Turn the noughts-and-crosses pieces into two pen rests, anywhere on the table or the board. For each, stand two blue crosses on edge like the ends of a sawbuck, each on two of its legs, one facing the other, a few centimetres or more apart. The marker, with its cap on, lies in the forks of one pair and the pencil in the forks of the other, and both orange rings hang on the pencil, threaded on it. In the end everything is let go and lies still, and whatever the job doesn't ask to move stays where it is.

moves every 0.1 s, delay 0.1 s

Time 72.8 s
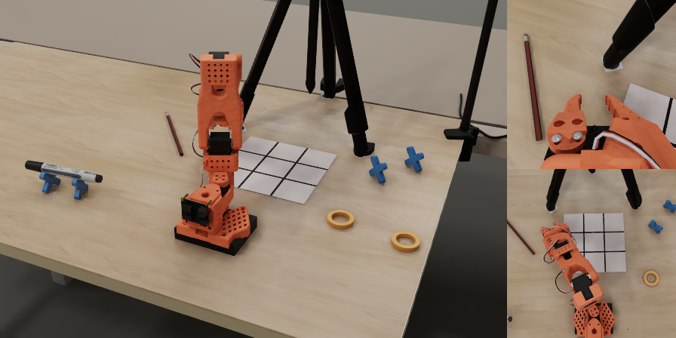C531 R479633509496575566600504501026

R470496506496489500500
R473496509497491500500
R473496511496491500500
R473496511497491500500
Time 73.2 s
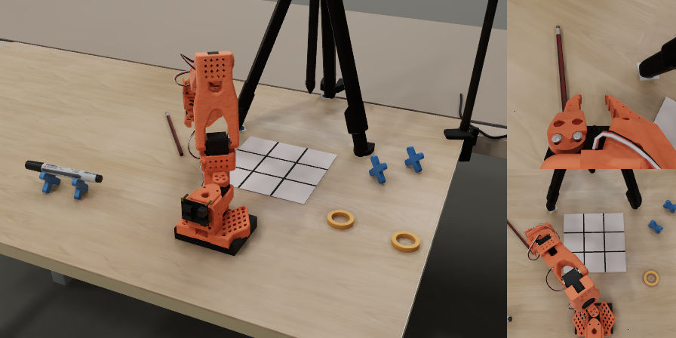C531 R468633513488580558599505515026

R478497509498493500500
R485497506499495500500
R488500504498497500500
R490503503496497499500
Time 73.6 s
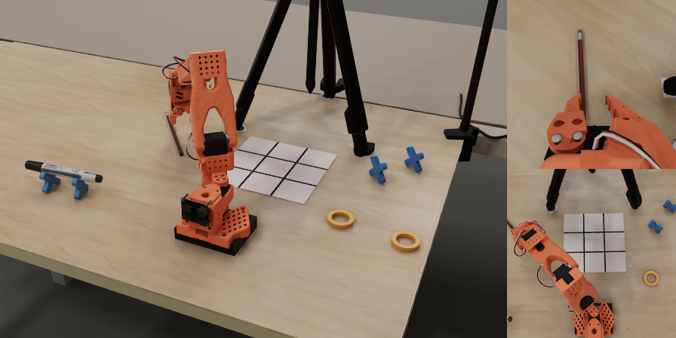C531 R462633516485583553598505521026

R490503502496497499500
R491501503498498500500
R492502502498498500500
R493502502497498499500
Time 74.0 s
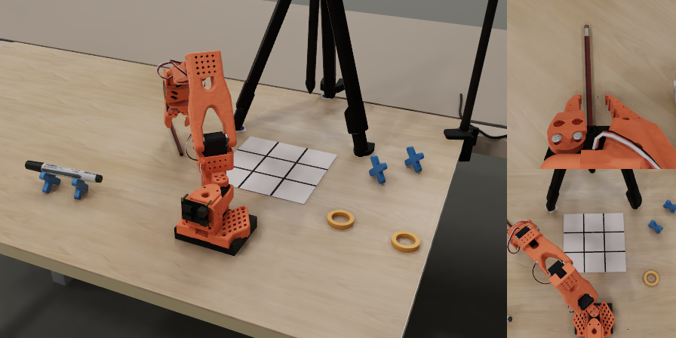C531 R460636516485587547597504522026

R492501503498498499500
R493500502
R495498501
R496497501
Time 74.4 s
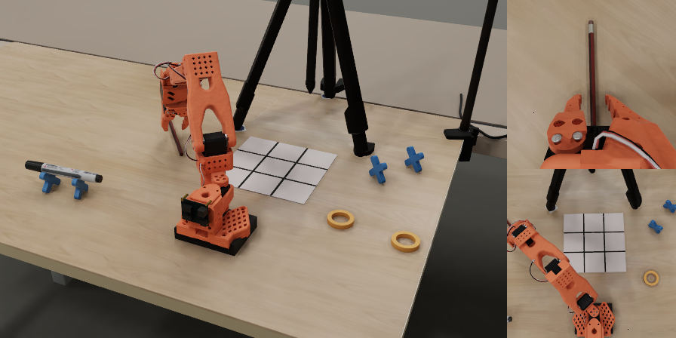C531 R458638517486589544597504523026

R496496501
R496496501
R497496501
R498496502
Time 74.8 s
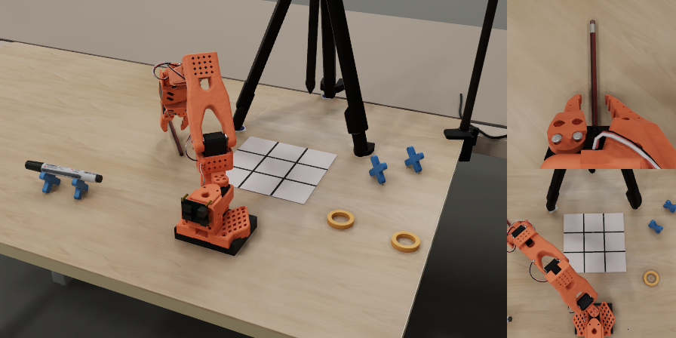C531 R458638517485589544597504524026

R498497501
hold
hold
hold
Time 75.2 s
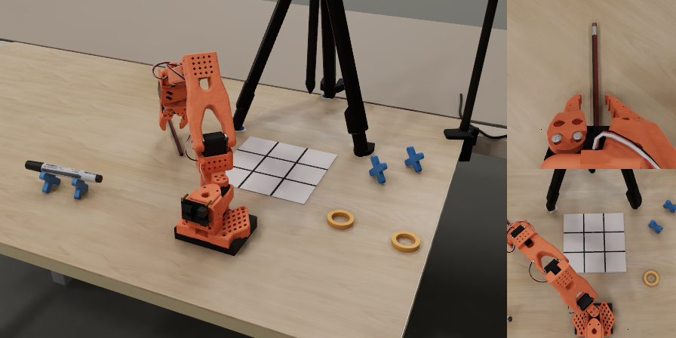C531 R458637517485588544597504524026

hold
R501505499499500500500
R501510498
R501512498
R501514498
R499510499499500500488
R498505500500499500488
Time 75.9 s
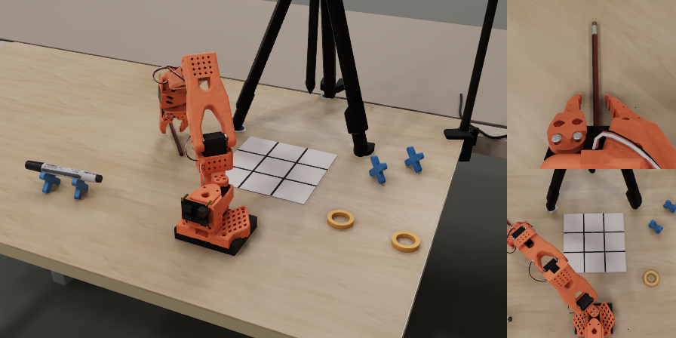C531 R457640517485588545597505524022

R496502499500498500485
R496503496498498499490
R498503496498499499490
R500503498499499499494
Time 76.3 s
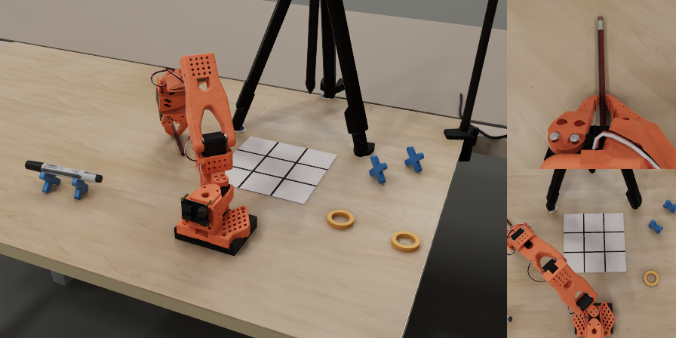C531 R456641517484588544597505526006

R500503499499500499495
R500502499499500500495
R500502499
R501497500
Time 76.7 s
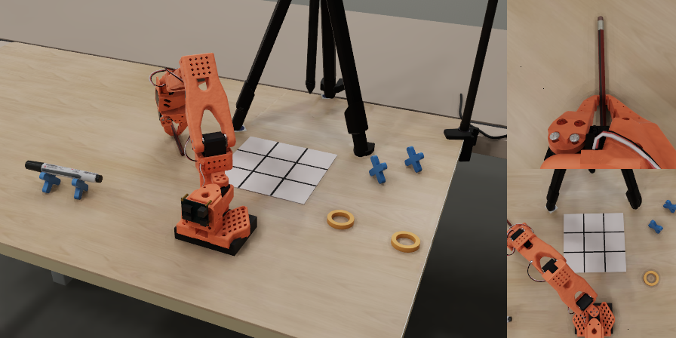C531 R456641517484588544597505526006

R501492499
R500483500
R500477500
R499482503
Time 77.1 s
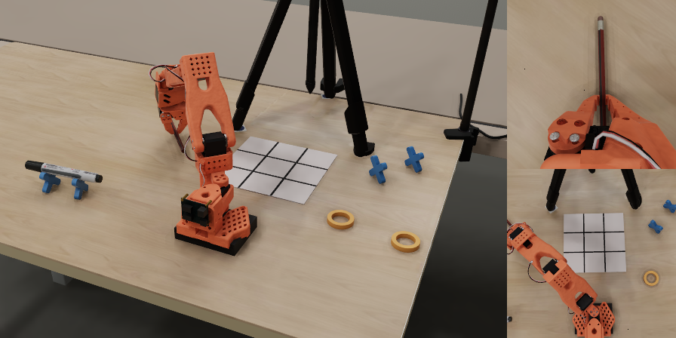C531 R456636515485590541597504525006

R499492503
R500498501
hold
R499498500
R499498501
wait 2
R505498495
R510498490501502500495
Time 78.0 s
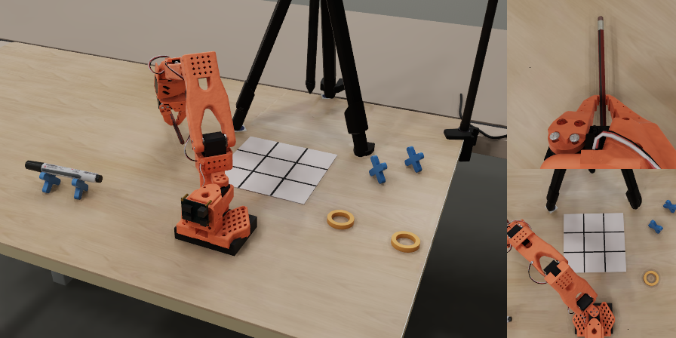C531 R456633516484589544597505526006

R519501480499504500495
R525502474499505499495
R525501475499506499495
R523501474499506500495
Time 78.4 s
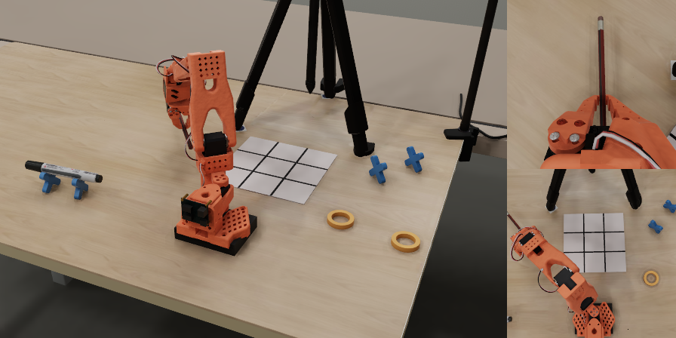C531 R463633506487589544598505521006

R523500473500506500495
R524501471499507500495
R515501482499504500495
R516500484500506500495
